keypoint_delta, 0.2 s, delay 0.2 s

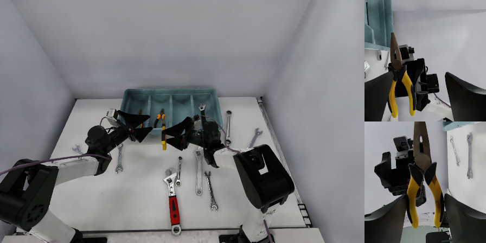R -62 626 419, -91 8 40, 4 99 -10, 57. L -139 585 453, 68 -4 73, -1 -100 -5, 82. Camera 799, 0 79 62, 100 0 0

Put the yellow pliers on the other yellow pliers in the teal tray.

R499497500500536492496455502 L501513502499502503500511495
